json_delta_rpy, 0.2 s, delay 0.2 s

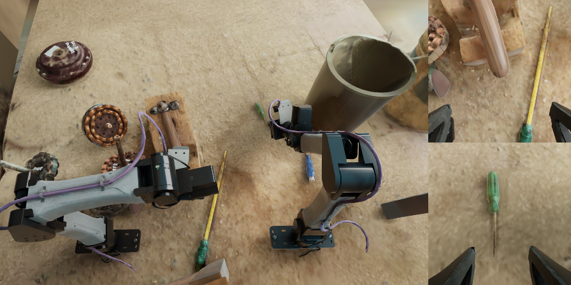R 420 -279 72, 73 21 -66, 27 -96 -1, 48. L 121 64 241, 43 2 -90, -3 -100 -4, 89. Camera -119 -30 904, 48 -1 -88, -2 -100 -1

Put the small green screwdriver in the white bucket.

{"right": {"position": {"x": 1.0, "y": 0.3, "z": -1.1}, "rotation": {"roll": 0.1, "pitch": -0.1, "yaw": 0.2}, "grip": 0.53}, "left": {"position": {"x": 0.9, "y": 1.1, "z": 1.1}, "rotation": {"roll": -0.1, "pitch": 0.2, "yaw": 0.4}}}
